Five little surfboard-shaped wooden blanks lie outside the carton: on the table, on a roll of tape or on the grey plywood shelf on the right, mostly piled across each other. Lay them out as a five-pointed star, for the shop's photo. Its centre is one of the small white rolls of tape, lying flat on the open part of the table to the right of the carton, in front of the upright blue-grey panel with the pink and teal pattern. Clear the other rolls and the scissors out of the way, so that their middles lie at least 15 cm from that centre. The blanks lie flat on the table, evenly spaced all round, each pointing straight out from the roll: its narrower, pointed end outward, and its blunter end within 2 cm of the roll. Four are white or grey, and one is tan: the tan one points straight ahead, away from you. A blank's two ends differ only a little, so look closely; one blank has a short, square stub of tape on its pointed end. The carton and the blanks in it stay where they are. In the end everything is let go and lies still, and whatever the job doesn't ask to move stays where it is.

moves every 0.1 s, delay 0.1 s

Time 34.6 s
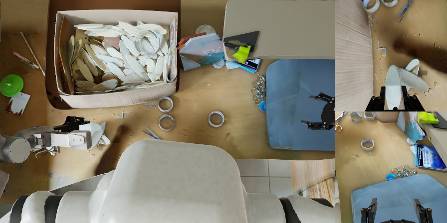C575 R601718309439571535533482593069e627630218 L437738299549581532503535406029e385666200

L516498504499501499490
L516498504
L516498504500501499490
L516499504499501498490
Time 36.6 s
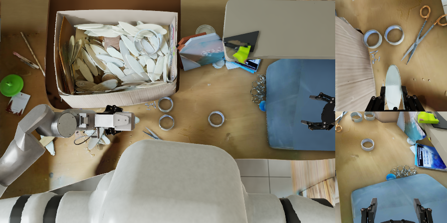C575 R601718309439571535533482593069e627630218 L466738306551584520499524403029e377675232

L515499504
L516498505499501500490
L514499504498501501490
L515498504499502501490
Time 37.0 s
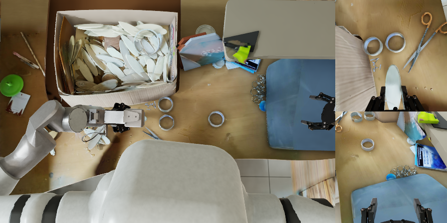C575 R601718309439571535533482593069e627630218 L472738307549585517497521402029e381682238

L516498504499502501490
L515499504
L515498504499501501490
L515499503499502502490e505503524
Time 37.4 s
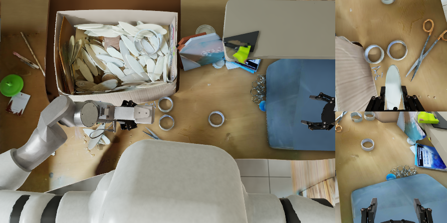C575 R601718309439571535533482593069e627630218 L477737308548587514495519402029e384688245

L516499503499502501490e504500525
L514499503499502502490
L514499503
L515499504499502501490
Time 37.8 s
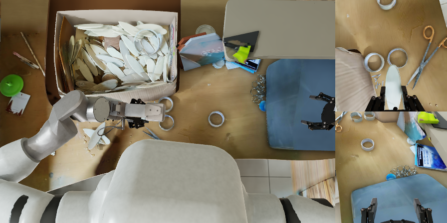C575 R601718309439571535533482593069e627630218 L483737309546588512492517402029e387689254

L515500503499502502490e507498525
L515499504499502502490e506495527
L513499503500502502490
L514500503500502502490
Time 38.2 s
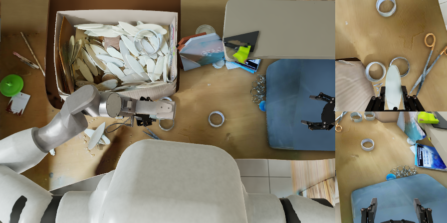C575 R601718309439571535533482593069e627630218 L489737310544589509489515402029e391689263

L515500502499502502490
L515500503499502502490e510493526
L515500503499502503490e509490527
L512501504500503504490
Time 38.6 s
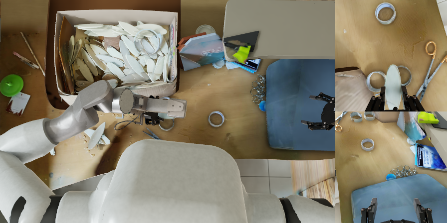C575 R601718309439571535533482593069e627630218 L495738311542591506486513402029e396689271

L514500503500503503490
L514501503499502502490
L515501502499502502490e512490522
L514502503499502503490e512487524
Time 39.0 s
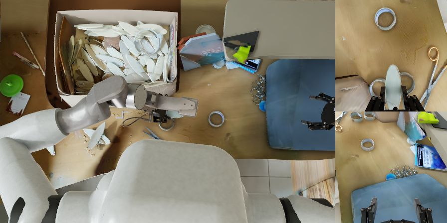C575 R601718309439571535533482593069e627630218 L501738311538592503482511402029e401688279

L512501505501503504490
L514502503500503503490
L514502502499502503490
L513502503499502503490e516488520
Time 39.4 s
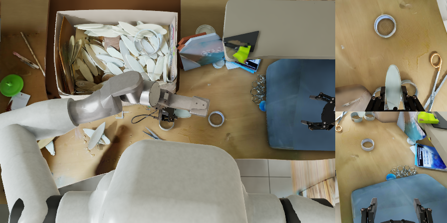C575 R601718309439571535533482593069e627630218 L507739312534594501478510403029e407684287

L514503503499503503490e516485521
L512503505500503504490
L513503504500502504490
L513504502499502504490
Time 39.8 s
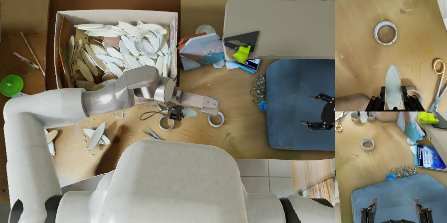C575 R601718309439571535533482593069e627630218 L512740313530595499474507404029e414680294

L512505502499502504490
L507504502e509488511
L505505502499501501490e507488509
L504507504500502502490
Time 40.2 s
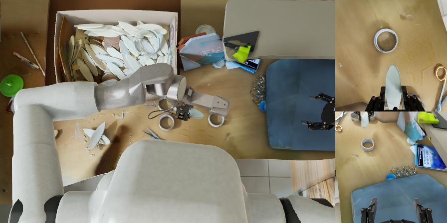C575 R601718309439571535533482593069e627630218 L516742313526596496471504404029e420678299

L506508503500501502490
L507508501499501502490
L506507501499501502490e511493507
L505505501e509492507
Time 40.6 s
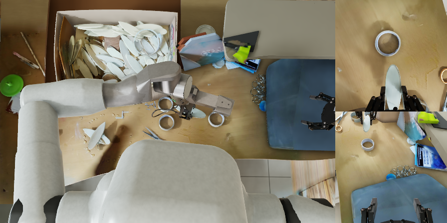C575 R601718309439571535533482593069e627630218 L519745314523597495469502405029e424676301

L503505503500501502490
L502506501
L502506500
L501506500
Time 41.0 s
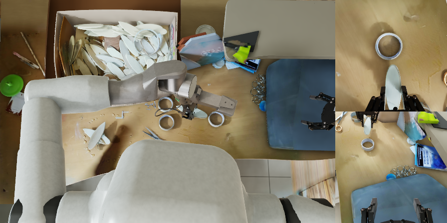C575 R601718309439571535533482593069e627630218 L520747315521598494468501405029e427674303

L501505500
L501505500
L502505500500501501490e504496503
L502505499e504495503
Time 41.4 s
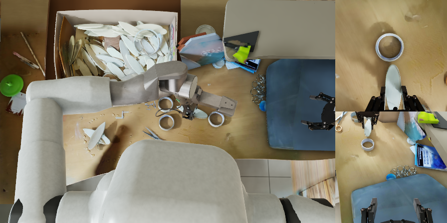C575 R601718309439571535533482593069e627630218 L521749315521598494468501405029e428675302

L501503501
L500504500
L500504500
L500505499
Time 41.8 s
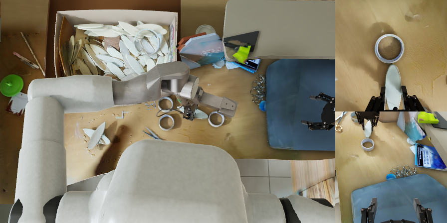C575 R601718309439571535533482593069e627630218 L521751315520598494467501406029e429674303

L501505500
L501505500
L501504500
L500503499
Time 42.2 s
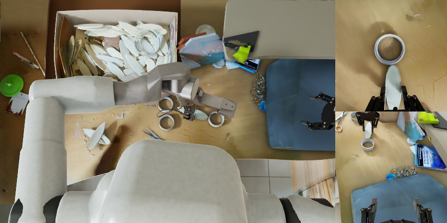C575 R601718309439571535533482593069e627630218 L521752315520598494467501406029e429675303

hold
hold
hold
hold
L500500500499500500518
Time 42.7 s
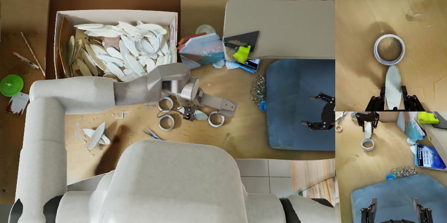C575 R601718309439571535533482593069e627630218 L521753315520598494467501405029e429675303

L500500500499500500518
L497487499500500500515
L494474498
L481466496500504500500
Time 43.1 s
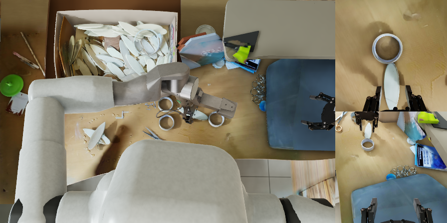C575 R601718309439571535533482593069e627630218 L520750314520598493467500406046e428673303

L469465494500507500500
L463466494501510500500
L460469492501512500500
L459469492501515500500e464456494
